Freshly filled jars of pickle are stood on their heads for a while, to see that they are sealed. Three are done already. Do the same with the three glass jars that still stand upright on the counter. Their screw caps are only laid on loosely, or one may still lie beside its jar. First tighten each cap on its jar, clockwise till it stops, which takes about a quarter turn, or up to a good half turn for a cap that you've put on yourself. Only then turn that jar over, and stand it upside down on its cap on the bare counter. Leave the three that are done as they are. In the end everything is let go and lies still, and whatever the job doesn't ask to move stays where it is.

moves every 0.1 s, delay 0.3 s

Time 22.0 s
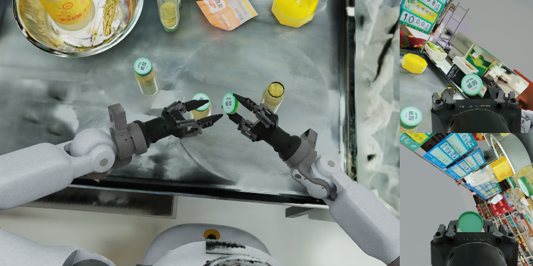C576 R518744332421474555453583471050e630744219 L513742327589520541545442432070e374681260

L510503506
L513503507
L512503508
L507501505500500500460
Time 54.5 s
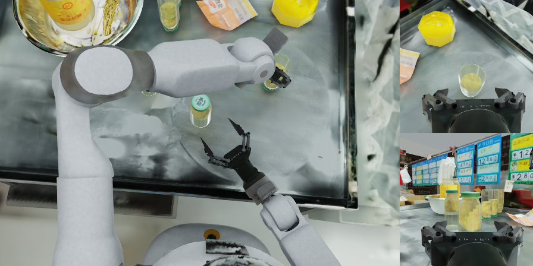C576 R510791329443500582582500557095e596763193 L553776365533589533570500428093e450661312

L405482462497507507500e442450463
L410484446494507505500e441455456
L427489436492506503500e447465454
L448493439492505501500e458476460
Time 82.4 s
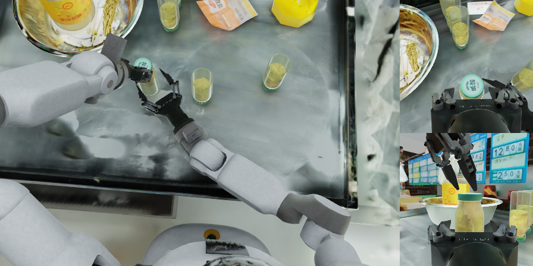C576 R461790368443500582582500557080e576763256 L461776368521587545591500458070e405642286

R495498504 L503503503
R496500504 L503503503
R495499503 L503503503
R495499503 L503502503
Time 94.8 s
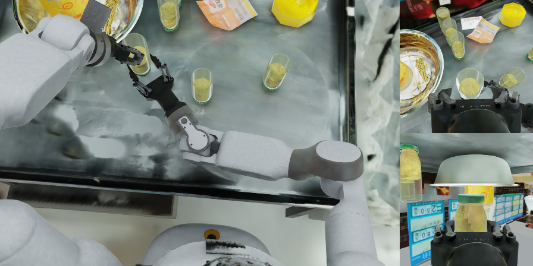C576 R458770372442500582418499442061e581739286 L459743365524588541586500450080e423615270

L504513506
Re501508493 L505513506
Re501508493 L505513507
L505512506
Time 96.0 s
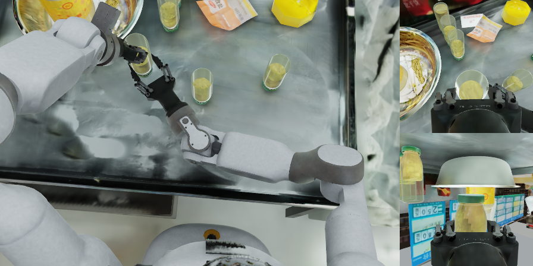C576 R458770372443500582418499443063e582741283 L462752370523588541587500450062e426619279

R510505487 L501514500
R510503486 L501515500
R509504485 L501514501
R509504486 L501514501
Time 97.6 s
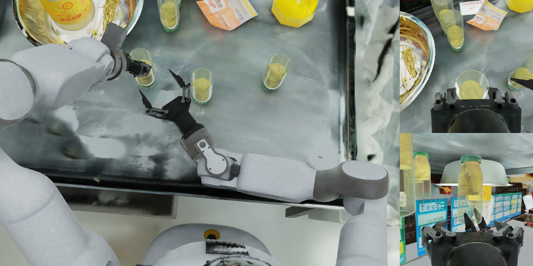C576 R469769357442499582418499442095e596744275 L462773369523588540587500450062e427630290

R501503499 L501508502
R501503499 L501507502
R500502499 L501507502e495507503
L500506502e494507503
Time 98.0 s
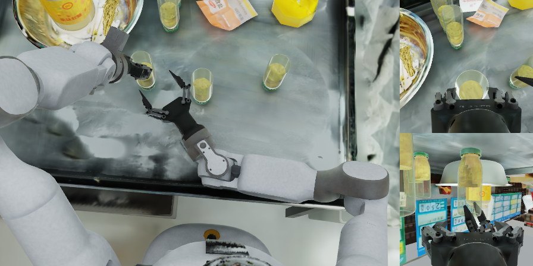C576 R469769356442499582418500442095e596744275 L462777369523589540587500450062e427633293

Re500504495 L501505502
Re500504495 L501503502
L501503502
L501503502
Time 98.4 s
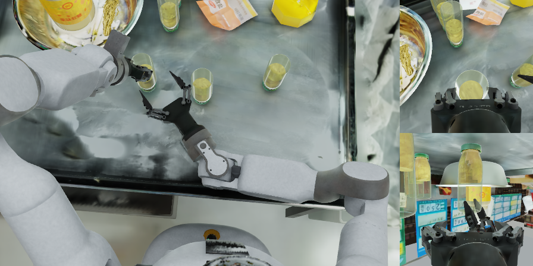C576 R469770356442500582418500442095e596745274 L462780369523589540587500450062e426635294

L501504502
L501503502
L500503502
L500503502
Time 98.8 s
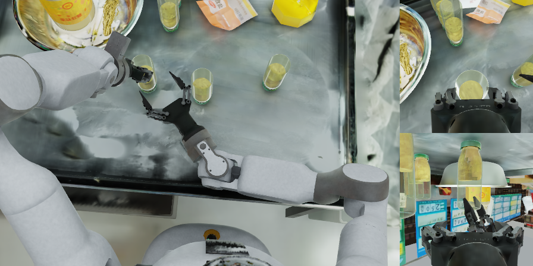C576 R469770356442500582418500442095e596745274 L462782369523589540587500450062e426636295

L501502502
L501502502
L501503503
L500504502
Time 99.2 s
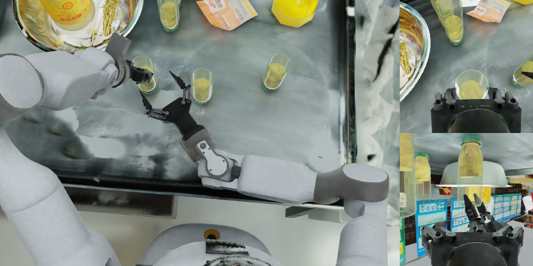C576 R469770356442500582418500442095e596745274 L462784369523589540587500450062e426638296

L500505501
L500506499
L500505498
L499505497
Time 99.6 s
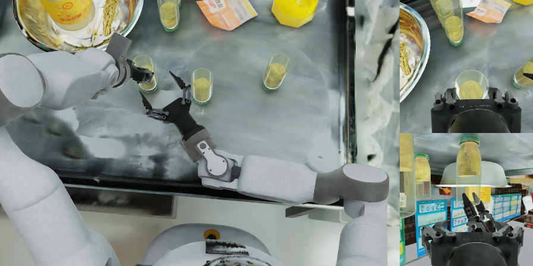C576 R469770356442500582418500442095e596746273 L462784370523588542587501450062e426638297

L498505496
L498505496
L498505496
L498505495
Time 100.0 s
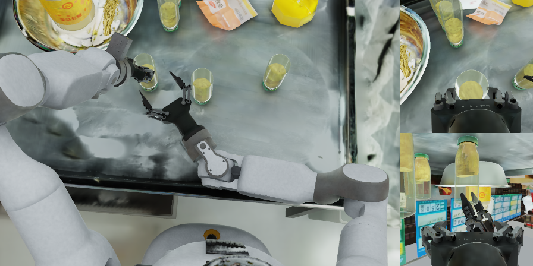C576 R469770356442500582418500442095e596746273 L463784371524588542587501450062e426639297

L498505495
L498505496
L498504495499500500533
L498504495499500500533
L495488489499500500530
L492470486499500500513
L493459486
L494460486
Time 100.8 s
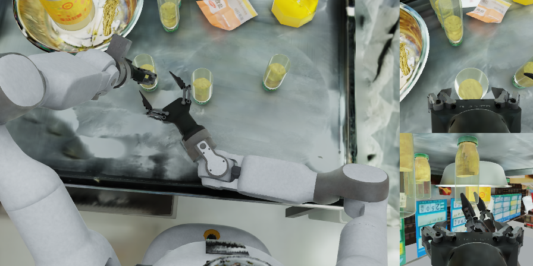C576 R469770356442500582418500442095e596746273 L461784369523588541587500450091e425637294

L494460487
L494459488
L497475493
L500492497
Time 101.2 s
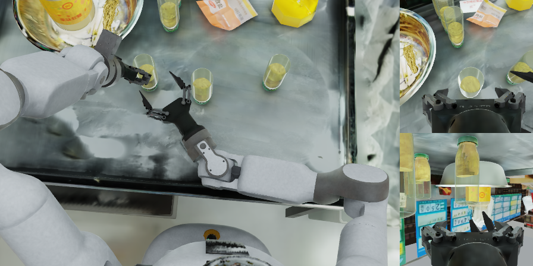C576 R469770356442500582418500442095e596746273 L458768364523588541587500450093e422627285

L500501497
hold
hold
hold
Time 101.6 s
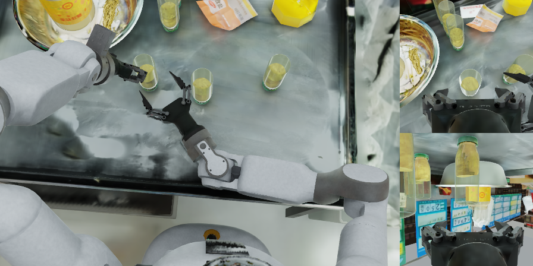C576 R469770356442500582418500442095e596746273 L458761362524588541587500450093e421622279

hold
hold
hold
hold
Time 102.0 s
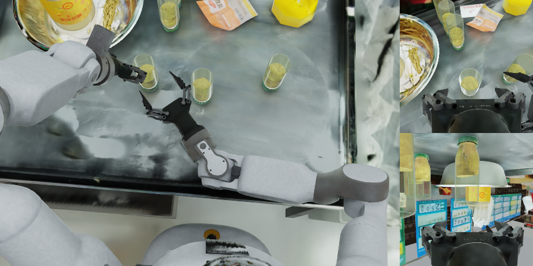C576 R469770356442500582418500442095e596746273 L457762362524588541587500450093e421622279

hold
hold
hold
hold
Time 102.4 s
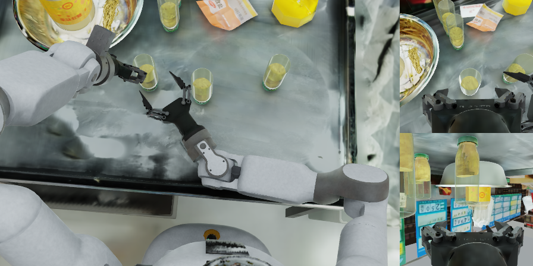C576 R469770356442500582418500442095e596746273 L457762362524588541587500450093e421622279

hold
hold
hold
hold
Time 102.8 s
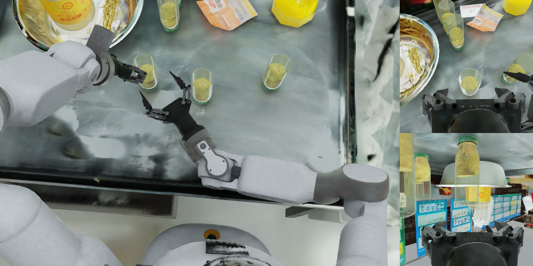C576 R469770356442500582418500442095e596746273 L457762362524588541587500450093e421622279

done
